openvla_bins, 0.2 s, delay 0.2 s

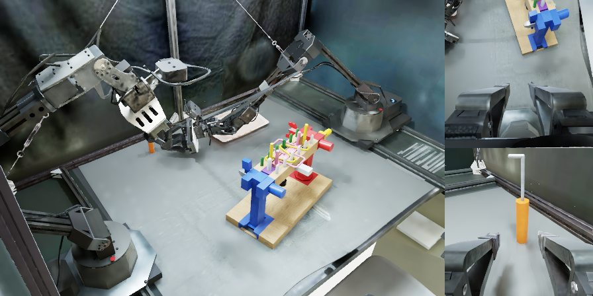R -189 -18 1215, -98 21 4, -9 -59 80, 40. L -118 -14 765, 39 55 74, 54 51 -67, 23. Camera 755, 0 -80 -60

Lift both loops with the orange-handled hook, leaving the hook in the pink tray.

128 128 128 128 128 128 163 128 128 128 128 128 128 94
